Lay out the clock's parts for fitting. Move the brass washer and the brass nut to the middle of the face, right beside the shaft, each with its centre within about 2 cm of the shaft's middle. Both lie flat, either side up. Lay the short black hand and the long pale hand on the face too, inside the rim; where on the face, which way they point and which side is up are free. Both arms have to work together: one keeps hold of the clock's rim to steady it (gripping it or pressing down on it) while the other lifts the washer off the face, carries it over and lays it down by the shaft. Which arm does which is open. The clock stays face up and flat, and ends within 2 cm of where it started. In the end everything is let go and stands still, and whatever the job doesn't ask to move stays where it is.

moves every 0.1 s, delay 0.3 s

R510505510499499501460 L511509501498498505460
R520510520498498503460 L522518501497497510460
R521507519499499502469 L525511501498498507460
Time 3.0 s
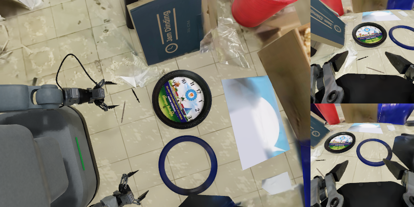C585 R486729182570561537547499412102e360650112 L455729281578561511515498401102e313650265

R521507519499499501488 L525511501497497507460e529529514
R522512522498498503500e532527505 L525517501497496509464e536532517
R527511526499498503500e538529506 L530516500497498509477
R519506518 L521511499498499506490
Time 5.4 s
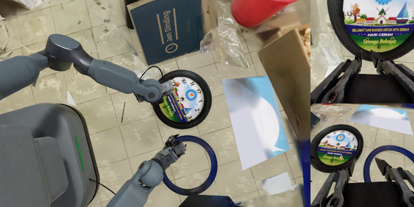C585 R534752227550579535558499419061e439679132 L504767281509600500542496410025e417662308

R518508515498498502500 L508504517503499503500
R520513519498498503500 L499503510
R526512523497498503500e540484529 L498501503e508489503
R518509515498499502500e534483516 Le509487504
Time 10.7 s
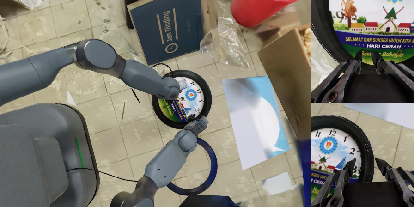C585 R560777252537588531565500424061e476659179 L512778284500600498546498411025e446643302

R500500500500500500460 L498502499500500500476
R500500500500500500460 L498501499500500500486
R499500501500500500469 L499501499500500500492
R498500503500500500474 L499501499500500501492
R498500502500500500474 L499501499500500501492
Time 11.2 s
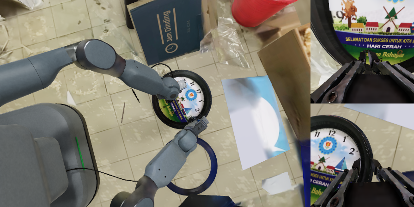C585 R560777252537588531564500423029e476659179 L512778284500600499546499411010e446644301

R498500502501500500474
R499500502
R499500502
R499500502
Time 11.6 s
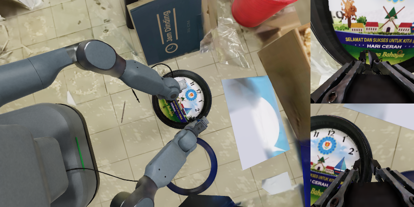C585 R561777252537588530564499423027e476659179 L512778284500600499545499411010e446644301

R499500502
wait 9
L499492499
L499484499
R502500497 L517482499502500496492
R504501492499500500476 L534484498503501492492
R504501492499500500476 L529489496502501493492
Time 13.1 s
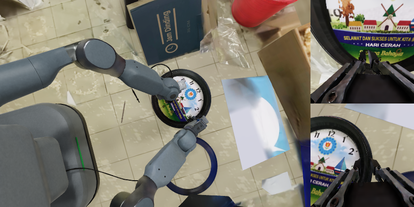C585 R560777254537587532564501423026e476659179 L511778284499600499546499411010e446643302

R504501492498501500476 L530493499503500493492
R503501493 L535496502504500492492
R503501494 L532497499503500493492
R502501496 L526501501503500494492
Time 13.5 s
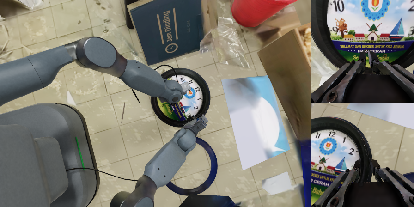C585 R559777254537587533565501424025e476659179 L520773283507600502545499411010e448641301

R502501496 L522504504503500495492
R501501497 L519503503502500496492
R501501498 L516502503502500496492
L513501505502499497492
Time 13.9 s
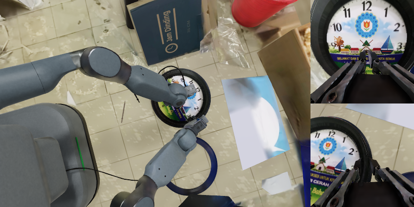C585 R560777254537587532564501424025e476658179 L532773282517598506544498410010e451642295

L509501503502499498492
L506502502
L503505502
L502506503
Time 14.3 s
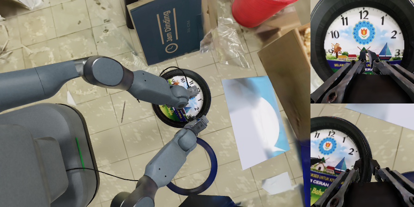C585 R560777253537588531564500423025e476658179 L538775282521597508544498410010e452645288

L501506503
L501505503
L501502503
L502499503
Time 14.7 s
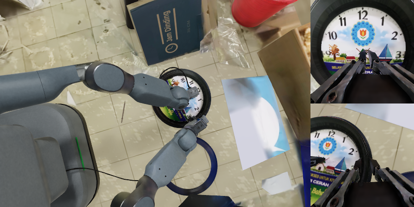C585 R560777253537588531564500423025e476658179 L539777282522597508544498410010e453646285

L502499502
L501499501
hold
hold
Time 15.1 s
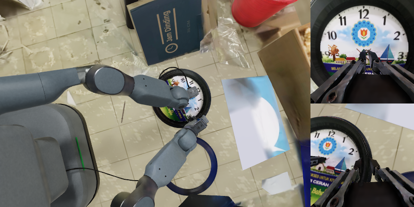C585 R560777253537588531564500423025e476658179 L539778282522597509544498410010e453647283

L501498501
L501499501
hold
hold
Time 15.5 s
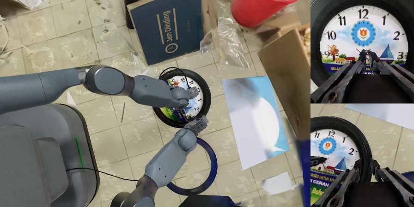C585 R560777253537588531564500423025e476658179 L539778282522597509544498410010e453647283

hold
hold
L501499500500500500520
L501499500500500500520
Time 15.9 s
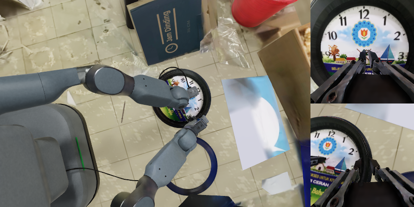C585 R560777253537588531564500423025e476658179 L539778282522597509544498410010e453647283

L500500500499500500515
L500500499499501500505
hold
hold
hold
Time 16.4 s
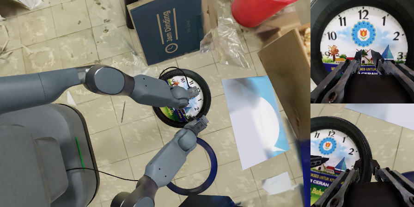C585 R560777253537588531564500423025e476658179 L539778282522597508544498410027e453647284

L499491501
L499482500
L492486486498499503500
L482495470496499507500
L483500471496500506500
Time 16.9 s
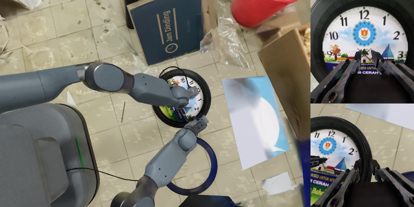C585 R560777253537588531564500423025e476658179 L538776283521597509544499410028e453646286

L484500475496500506500
L480500475496499507500
L483500477497499506500
L485503478497500505500
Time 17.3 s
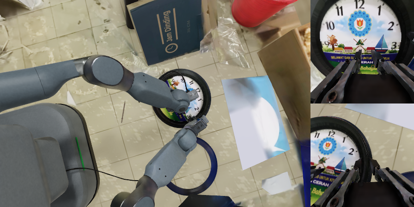C585 R560777253537588531564500423025e476658179 L532773275514599506545499411028e453644289

L486505482497500505500
L487505484497499504500
L491504488498499503500
L492504490498500503500
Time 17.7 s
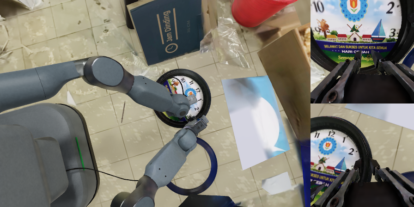C585 R560777253537588531564500423025e476658179 L526774268505600502546499411028e453644289

L494503491
L497505495
L499507497
L499508498
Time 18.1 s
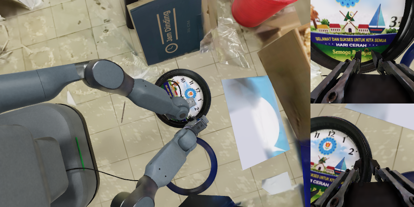C585 R560777253537588531564500423025e476658179 L522775263501600499546499411028e453646287

L499509500
L499507500
L499504500
hold
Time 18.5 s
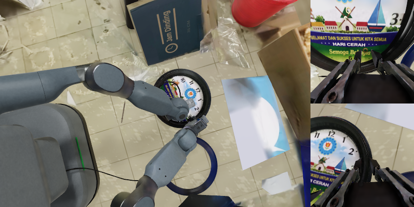C585 R560777253537588531564500423025e476658179 L522778262501600499546498411028e453647284

hold
L499501499
L498501499
L498501499
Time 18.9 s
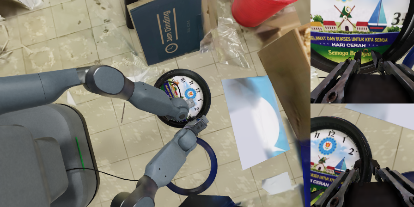C585 R560777253537588531564500423025e476658179 L522778262501600499546499411028e453647283

L499501499
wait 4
L499501500500500501472
L499501500500500501472
L500501498500499500483
L500501497500500500487
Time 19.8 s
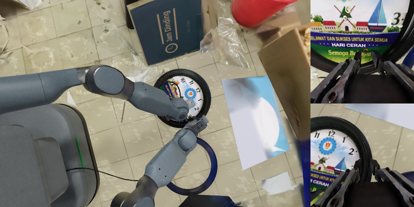C585 R560777253537588531564500423025e476658179 L522778263500600499546499411023e453648283

L500501498500500500487
L499501498499500500487
L499501498
L499500497
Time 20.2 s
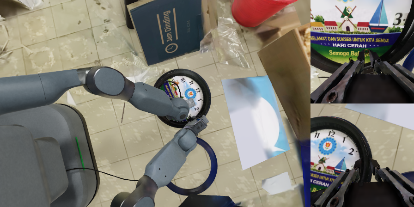C585 R560777253537588531564500423025e476658179 L522778263500600499547499412015e453648282

L499500497
L499501498
L499501498
L499501498
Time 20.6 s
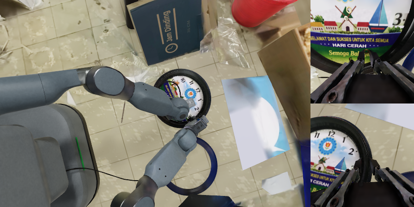C585 R560777253537588531564500423025e476658179 L522778263500600499547499412015e453648283

L499501498
L499500498
L499501498
L499492498
L499483498
L509482511501501498490
L519484524501502495490
L517488529502501495490
L513495529502501496490
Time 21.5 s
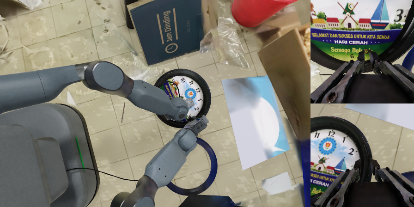C585 R560777253537588531564500423025e476658179 L521776263499600499546499411015e452646286

L513500521501501496490
L511502519502501497490
L509502518502500498490
L508501513501500498490
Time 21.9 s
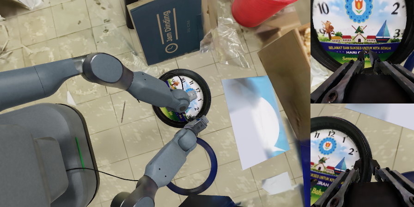C585 R560777253537588531564500423025e476658179 L527773274506600501544498410015e452644291

L507500511
L505502507
L505504503
L504505501
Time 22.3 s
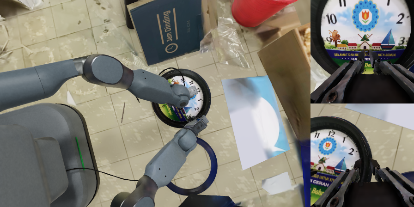C585 R560777253537588531564500423025e476658179 L529775279509600502544498410015e452644290

L504505503
L505505505
L504502503
L503499503
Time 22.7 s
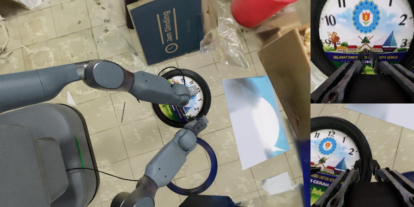C585 R560777253537588531564500423025e476658179 L530777280509600502544498410015e453646286

L502498502
L502498502
L502498501
L502498501
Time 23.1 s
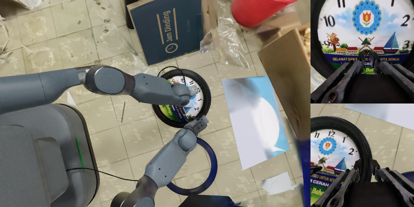C585 R560777253537588531564500423025e476658179 L531778280509600502544498410015e453647283

L502498501
L501499501
hold
L501499500500500500514
L501499500500500500511
L501500500500500500508
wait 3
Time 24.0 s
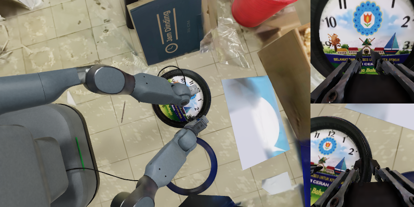C585 R560777253537588531564500423025e476658179 L531778281509600503544499410023e453647283

hold
L499491499
L499482500
L489479496499496499500
L476481490499491500500
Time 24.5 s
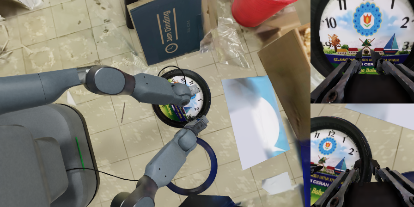C585 R560777253537588531564500423025e476658179 L531778281509600503544499410024e453646285

L467484484497491501500
L468487480497491501500
L467490484498490501500
L465492485498490501500
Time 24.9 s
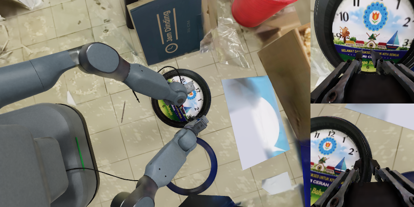C585 R560777253537588531564500423025e476658179 L524771282508600505553500415024e449642299

L462496487497490501500e473510523
L462499487498489501500e470514519
L462501486498489501500
L478500488498495500500
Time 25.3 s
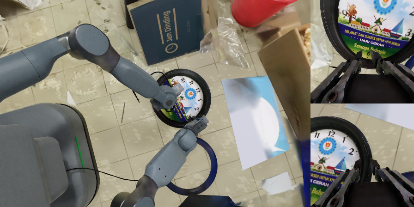C585 R560777253537588531564500423025e476658179 L509766277507600504567498425024e440641311

L477499491498494501500
L470499493499490501500
L462501490498489501500e471514511
L476501491498494501500e478513506
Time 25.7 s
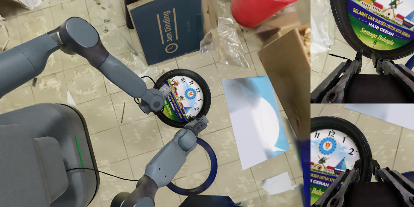C585 R560777253537588531564500423025e476658179 L499767274506600503574497433024e432644316

L477500491498493501500
L472498492499490500500
L461500490499489502500
L474501492499494502500
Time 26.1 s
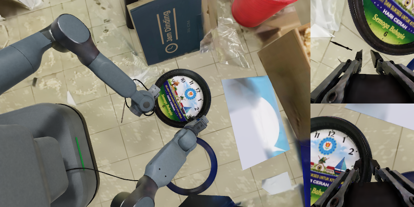C585 R560777253537588531564500423025e476658179 L488767271505600502583497444024e424648320

L478500492498494501500e479510503
L471500493499490500500e472512504
L460503490498488501500
L475501491498494501500
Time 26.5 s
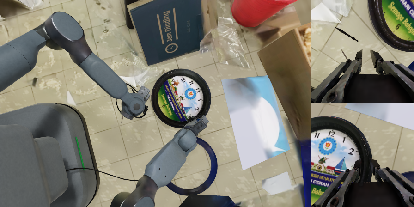C585 R560777253537588531564500423025e476658179 L477767268504600502589498454024e417649322

L479506494499494501500
L475512493499490501500
L464518492498489502500
L471519494499490501500e473516494
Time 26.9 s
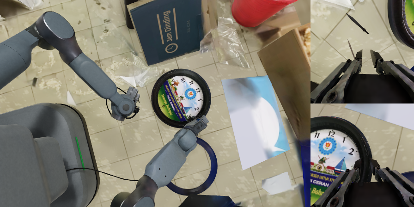C585 R560777253537588531564500423025e476658179 L466768266503600501594497466024e408653324

L478518496499491501500e476517491
L483516495499492501500
L487514497499494501500
L490511497499496501500
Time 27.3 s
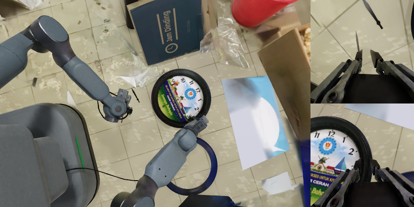C585 R560777253537588531564500423025e476658179 L456774264502600500598498480024e400657322

L492509499500496501500
L494506499500497501500e489508494
L496506499e489508494
L498507499
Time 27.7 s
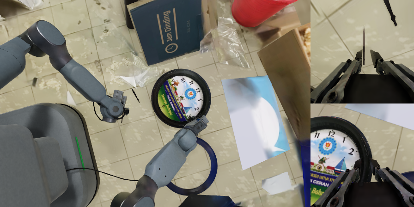C585 R560777253537588531564500423025e476658179 L451779263501600499599499487024e396661320

L499508500
L500508501
L499506501
L500503500
